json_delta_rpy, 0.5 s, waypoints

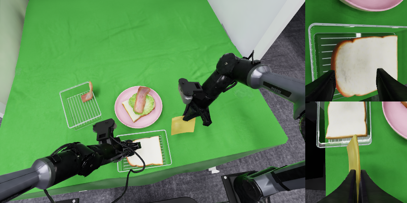R 237 -151 147, -21 51 -83, 97 -2 -26, 4. L 183 63 80, 27 -39 -88, -4 -92 40, 46. Camera 11 1 692, 49 -8 -87, -17 -99 0

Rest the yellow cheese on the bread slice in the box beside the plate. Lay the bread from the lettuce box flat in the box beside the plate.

{"right": {"position": {"x": 0.0, "y": 0.0, "z": -0.2}, "grip": 0.00}, "left": {"position": {"x": -2.9, "y": 29.4, "z": 33.0}, "rotation": {"roll": 0.7, "pitch": 0.7, "yaw": 0.7}, "grip": 0.48}}
